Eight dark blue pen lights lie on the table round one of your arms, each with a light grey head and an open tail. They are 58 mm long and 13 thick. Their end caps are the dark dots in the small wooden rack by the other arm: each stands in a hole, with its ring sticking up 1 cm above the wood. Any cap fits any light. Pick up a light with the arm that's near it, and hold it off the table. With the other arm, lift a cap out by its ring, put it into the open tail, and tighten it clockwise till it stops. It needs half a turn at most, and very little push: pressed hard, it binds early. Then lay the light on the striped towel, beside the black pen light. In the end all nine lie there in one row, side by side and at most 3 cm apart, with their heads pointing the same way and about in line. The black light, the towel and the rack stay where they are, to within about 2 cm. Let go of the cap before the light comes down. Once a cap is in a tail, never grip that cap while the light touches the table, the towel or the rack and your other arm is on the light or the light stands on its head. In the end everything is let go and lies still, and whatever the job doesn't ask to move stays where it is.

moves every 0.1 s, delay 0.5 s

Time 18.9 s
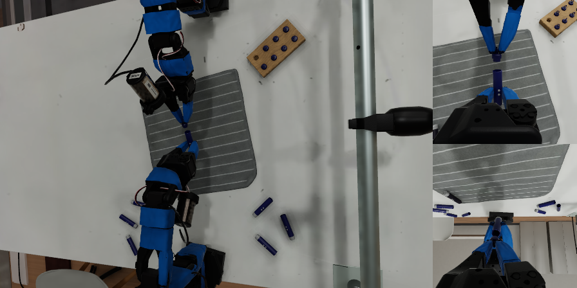C610 R440638246502553415400500498005 L440646236499584555400502497011

R500504495
R500504496
R500505496
R500504496
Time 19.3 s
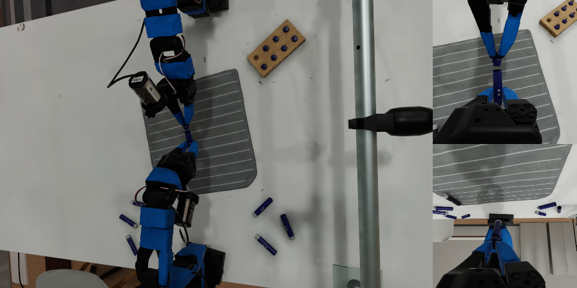C610 R440639245502554416400500498005 L440646236499584555400502496011

R499503497
R499503498
R500502498500504493497
R500501498499509486497
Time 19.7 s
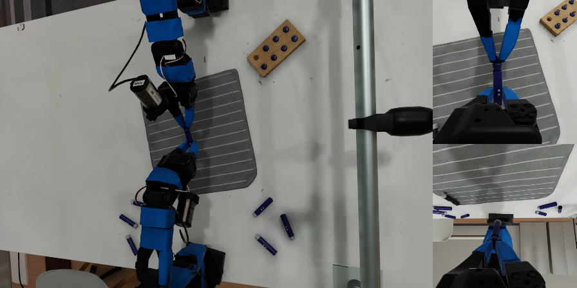C610 R440640244502553415400500497005 L440646236499584554400502496011

R499500498499511483497
R499500497500511484497
R499500498500510484497
R498500498500511483497
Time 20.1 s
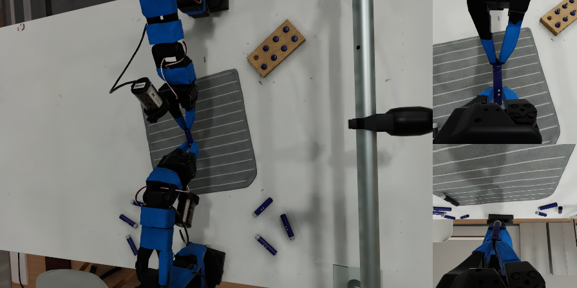C610 R440641243502553416400501498005 L440646236499584554400502496011

R499500498500511483497
R498500498500511484497
R498500498500511484497
R498500498500511483497
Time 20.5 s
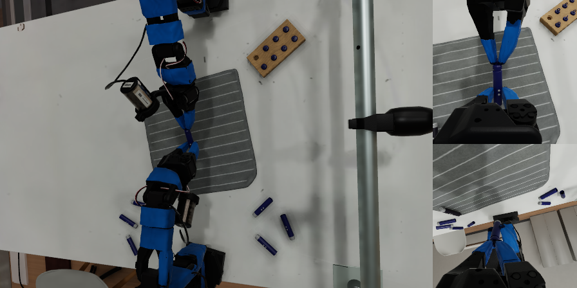C610 R440640243502553415403521511005 L440646236499584554400502496011

R498500498500511483497
R497499498500511484497
R497499497500511484497
R497499497499511483497
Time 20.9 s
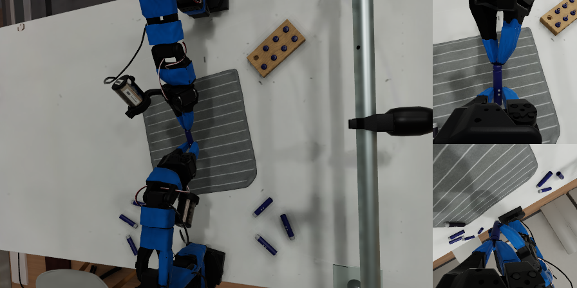C610 R440639242502552415414544525005 L440646236499584554400502496011

R497499498499511483497
R497500498499511483497
R497500498500511483497
R497500499500511484497
